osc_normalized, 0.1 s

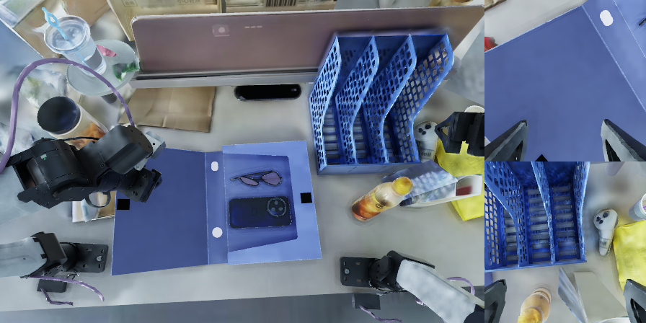R 277 -448 311, 48 -1 -88, -1 -100 1, 90. L 192 177 174, 22 -15 -96, -46 -89 3, 56. Camera 65 -41 778, 27 1 -96, 5 -100 1

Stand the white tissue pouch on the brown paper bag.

[0.000, 0.000, 0.000, 0.000, 0.000, 0.000, -1.00, -0.025, 0.161, -0.013, 0.001, 0.001, 0.133, -0.26]
